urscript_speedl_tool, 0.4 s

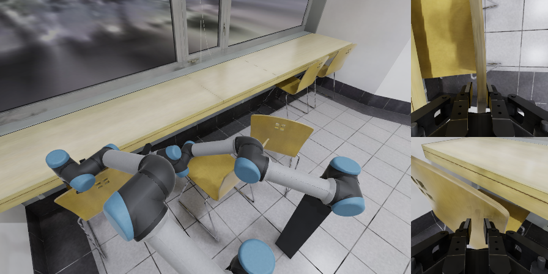R -406 902 749, -87 48 12, 13 1 99, 20. L -624 874 576, -17 97 17, 57 24 -78, 20. Camera 941, 0 68 74, 100 0 0

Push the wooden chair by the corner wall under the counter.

speedl(in_tool([0.009, 0.019, -0.011, 0.00, 0.00, 0.00]), a=5) # right
rq_move(195) # right
speedl(in_tool([0.011, -0.055, 0.013, 0.00, -0.01, 0.01]), a=5) # left
rq_move(194) # left
